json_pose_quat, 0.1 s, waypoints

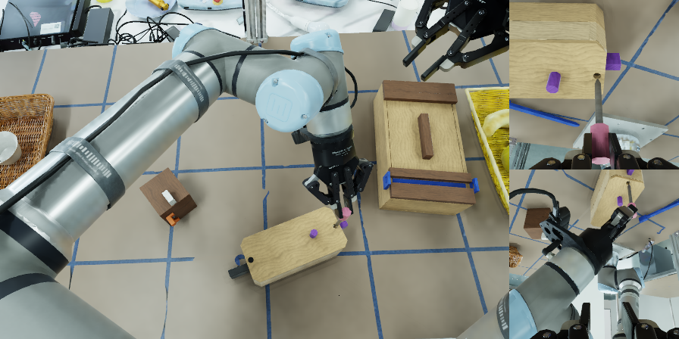R 504 -237 435, -48 69 -53, -82 -58 -1, 32. L 361 -153 205, -61 -21 -76, 33 -94 -1, 18. Camera 174 -3 817, 41 3 -91, -3 -100 -4
{"right": {"position": [0.504, -0.237, 0.435], "rotation": [0.225, -0.778, 0.401, 0.427], "gripper": 0.032}, "left": {"position": [0.361, -0.153, 0.205], "rotation": [0.054, 0.925, 0.161, -0.339], "gripper": 0.018}}

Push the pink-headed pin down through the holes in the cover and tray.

{"right": {"position": [0.504, -0.236, 0.435], "rotation": [0.223, -0.780, 0.399, 0.427]}, "left": {"position": [0.362, -0.152, 0.180], "rotation": [0.053, 0.926, 0.161, -0.338], "gripper": 0.000}}
